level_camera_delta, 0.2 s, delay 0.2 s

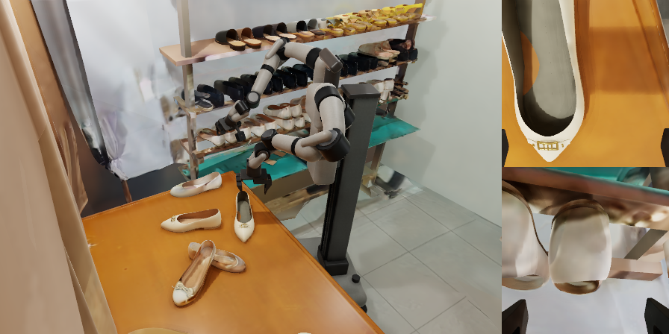R -133 884 1604, -39 81 43, -73 0 -68, 68. L 10 917 1165, -1 100 -1, 100 1 9, 89. Camera 1191, 0 56 83, 100 0 0

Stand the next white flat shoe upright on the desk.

R496501507499506499499 L500500500500500500499
